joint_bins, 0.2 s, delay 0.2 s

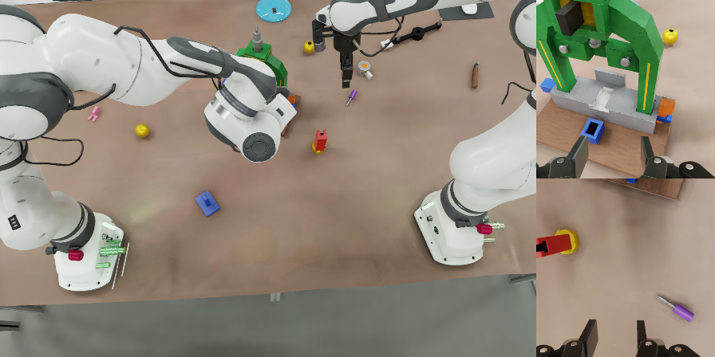R joints -5 12 39 -122 -5 116 -48, 398 -259 168, -25 -11 -96, 96 -12 -24, 39. L joints -63 17 -10 -125 79 132 -127, 311 -10 165, 75 -9 -66, -13 -99 -2, 50. Camera -315 14 1057, 41 -2 -91, -6 -100 -1

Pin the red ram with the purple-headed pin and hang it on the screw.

116 127 129 119 129 147 66 111 110 154 123 161 123 99 122 145
